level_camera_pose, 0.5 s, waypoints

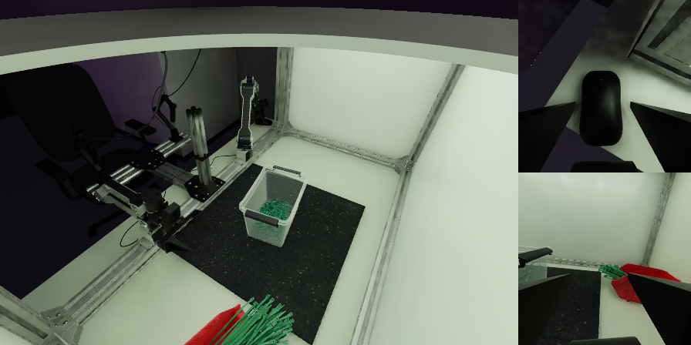R -179 643 447, 86 6 -50, -50 -11 -86, 88. L 25 808 1499, 37 93 -2, -8 1 -100, 87. Camera 820, 0 64 76, 100 0 0
R455661362586506450450489414088 L506702625537593498492501400087

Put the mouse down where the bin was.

L506704625537593497492501400033
